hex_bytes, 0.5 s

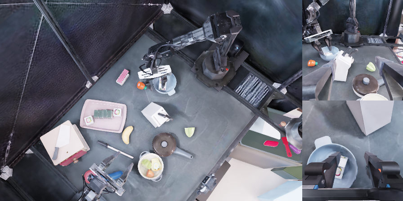R 14 1217 422, 9 93 -35, -97 1 -22, 45. L -111 1020 67, 64 1 77, 77 -9 -64, 59. Camera 1301, -1 96 28, 100 1 0

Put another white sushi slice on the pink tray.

7886D0782714884A2F380800800800800800800000
